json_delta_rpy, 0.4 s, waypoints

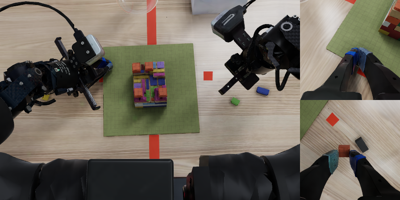R 277 -167 79, 18 15 -97, 67 -75 0, 14. L 315 86 13, 38 -70 -61, -88 -48 -1, 0. Camera -15 -2 849, 29 1 -96, -3 -100 -1

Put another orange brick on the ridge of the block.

{"right": {"position": {"x": 9.5, "y": 88.6, "z": 13.2}, "rotation": {"roll": 0.9, "pitch": -0.1, "yaw": 26.0}, "grip": 0.00}, "left": {"position": {"x": 0.1, "y": 0.0, "z": 0.0}, "rotation": {"roll": 0.1, "pitch": 0.0, "yaw": 0.0}}}
